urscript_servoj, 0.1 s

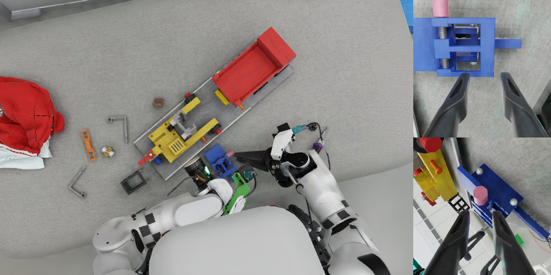R joints -9 -23 20 13 106 -15 45, 231 -87 29, 34 80 -49, -53 -27 -80, 18. L joints -44 13 -83 -2 -28 14 66, 191 -33 38, 27 -27 -92, -91 -38 -15, 24. Camera 204 9 1023, 9 -3 -100, -22 -97 1
servoj([-0.1548, -0.3985, 0.3415, 0.2234, 1.8569, -0.2581, 0.7936]) # right
rq_move(145) # right
servoj([-0.7758, 0.2329, -1.4419, -0.0366, -0.4840, 0.2437, 1.1467]) # left
rq_move(109) # left

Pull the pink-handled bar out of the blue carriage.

servoj([-0.1659, -0.3881, 0.3477, 0.2397, 1.8516, -0.2503, 0.7907]) # right
rq_move(148) # right
servoj([-0.7723, 0.2254, -1.4437, -0.0160, -0.4851, 0.2372, 1.1335]) # left
rq_move(116) # left
